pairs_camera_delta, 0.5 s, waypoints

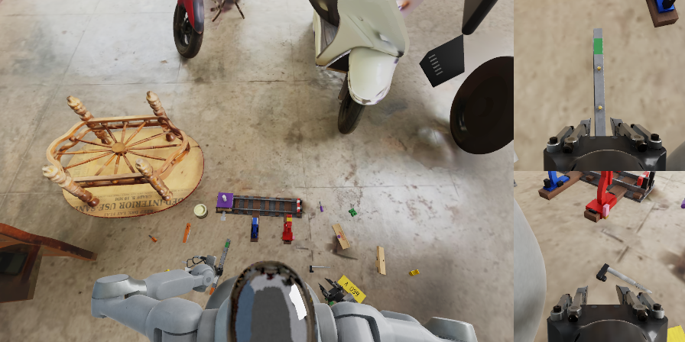R 332 561 1334, -35 -16 92, 85 -47 24, 41. L -204 511 1397, 8 23 97, 96 22 -14, 28. Camera 1541, -1 -47 -88

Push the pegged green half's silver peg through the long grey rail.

R: position x=+62 y=+128 z=-18 rotation rx=+1.6 ry=-1.0 rz=+1.3 grip=-1 | L: position x=+0 y=+0 z=+0 rotation rx=+0.0 ry=-0.1 rz=-0.1
